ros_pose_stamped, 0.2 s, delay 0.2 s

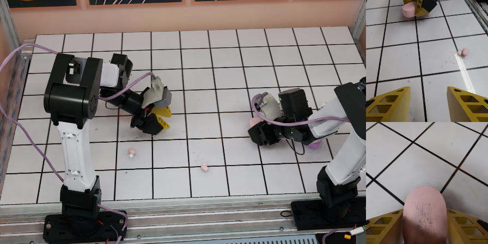R 277 -168 34, 61 43 -66, 58 -81 1, 41. L 270 95 95, -11 -81 -58, -99 15 -3, 36. Camera -672 116 1124, 67 -5 -74, -7 -100 0
right_pose: {position: {x: 0.2772, y: -0.1676, z: 0.0344}, orientation: {x: -0.867, y: -0.282, z: -0.393, w: 0.120}}
right_gripper: {position: 0.0407}
left_pose: {position: {x: 0.2698, y: 0.0951, z: 0.0947}, orientation: {x: 0.574, y: -0.677, z: 0.310, w: 0.340}}
left_gripper: {position: 0.0355}

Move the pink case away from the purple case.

right_pose: {position: {x: 0.2795, y: -0.1669, z: 0.0410}, orientation: {x: -0.863, y: -0.282, z: -0.402, w: 0.121}}
right_gripper: {position: 0.0306}
left_pose: {position: {x: 0.2696, y: 0.0952, z: 0.0946}, orientation: {x: 0.574, y: -0.677, z: 0.310, w: 0.341}}
left_gripper: {position: 0.0360}
